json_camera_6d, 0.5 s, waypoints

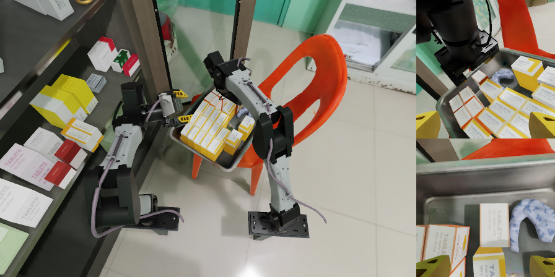R 105 -178 951, 32 3 95, 79 54 -29, 58. L -72 -107 801, 90 -22 38, 26 97 -5, 61. Camera 895, 2 -47 -88
{"right": {"position": [0.105, -0.178, 0.951], "rotation": [0.525, -0.838, -0.149, 0.788, 0.545, -0.286], "gripper": 0.058}, "left": {"position": [-0.072, -0.107, 0.801], "rotation": [0.355, -0.138, -0.924, 0.257, 0.965, -0.046], "gripper": 0.061}}

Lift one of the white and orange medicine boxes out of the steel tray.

{"right": {"position": [0.109, -0.181, 0.951], "rotation": [0.528, -0.830, -0.181, 0.777, 0.558, -0.292], "gripper": 0.057}, "left": {"position": [-0.073, -0.107, 0.802], "rotation": [0.359, -0.141, -0.923, 0.257, 0.965, -0.048], "gripper": 0.060}}
